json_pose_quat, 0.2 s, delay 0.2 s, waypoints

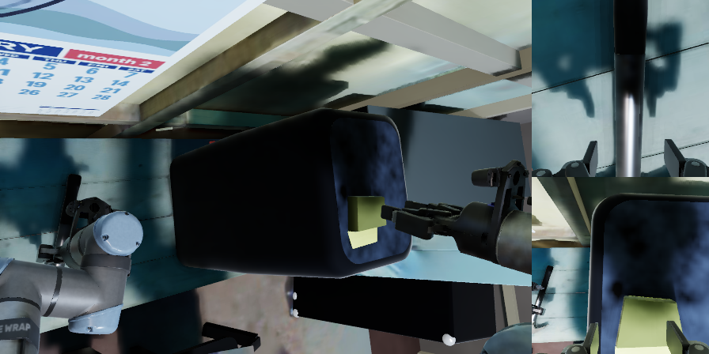R 430 -392 660, 28 -3 -96, 7 -100 5, 61. L 373 -43 47, -17 4 -98, -19 -98 -1, 61. Camera 429 209 1044, 10 -64 -76, -7 -76 64
{"right": {"position": [0.430, -0.392, 0.660], "rotation": [0.021, 0.989, 0.036, 0.139], "gripper": 0.061}, "left": {"position": [0.373, -0.043, 0.047], "rotation": [0.011, -0.992, 0.095, 0.088], "gripper": 0.061}}

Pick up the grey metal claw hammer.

{"right": {"rotation": [0.020, 0.990, 0.035, 0.137], "gripper": 0.062}, "left": {"position": [0.373, -0.043, 0.033], "rotation": [0.009, -0.991, 0.096, 0.087], "gripper": 0.055}}
